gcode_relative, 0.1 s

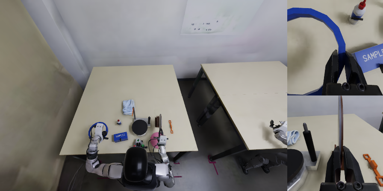R 299 -168 142, 100 -4 5, -4 -100 -3, 5. L 285 290 133, 67 -11 -74, -17 -99 0, 12. Camera -65 -41 1072, 62 1 -79, 0 -100 -2

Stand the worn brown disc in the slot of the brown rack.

T1 G91 G1 X0.0 Y0.6 Z-0.8 A0.0 B0.3 C0.1 S0.0
T2 G91 G1 X0.0 Y0.0 Z0.0 A0.0 B0.0 C0.0 S0.0
